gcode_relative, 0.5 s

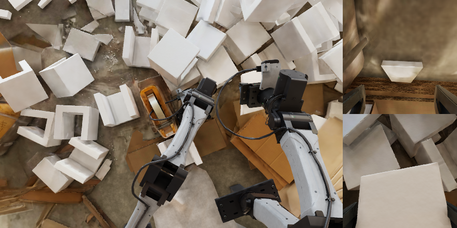R 360 -348 213, 56 -8 -82, -21 -98 -5, 83. L 328 -142 23, -13 6 -99, 4 -100 -6, 71. Camera 301 -51 970, 7 -3 -100, -33 -94 0

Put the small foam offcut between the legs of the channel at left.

T1 G91 G1 X0.0 Y0.0 Z0.0 A0.0 B0.0 C0.0 S42.3
T2 G91 G1 X-2.6 Y2.2 Z-23.1 A-0.1 B-0.3 C0.2 S71.0
